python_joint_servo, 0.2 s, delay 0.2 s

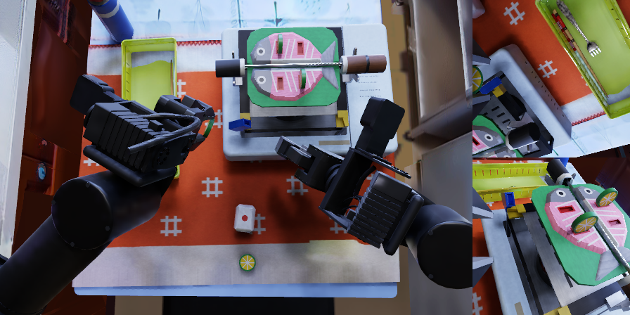R joints -35 -57 78 -128 -116 -11 -47, 370 -71 172, 50 41 -77, -19 -81 -55, 42. L joints -14 29 -38 -125 120 -22 90, 401 84 219, 31 -27 -91, 82 -41 40, 33. Camera 230 11 843, 19 2 -98, 1 -100 -2
right.servo_j([-0.619, -0.991, 1.366, -2.234, -2.032, -0.193, -0.821])
right.gripper.move(0.042)
left.servo_j([-0.237, 0.504, -0.659, -2.188, 2.087, -0.377, 1.564])
left.gripper.move(0.033)

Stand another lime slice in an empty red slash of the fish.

right.servo_j([-0.513, -1.040, 1.495, -2.273, -1.670, -0.220, -0.727])
right.gripper.move(0.043)
left.servo_j([-0.580, 0.427, -0.901, -1.995, 2.300, -0.743, 1.570])
left.gripper.move(0.000)
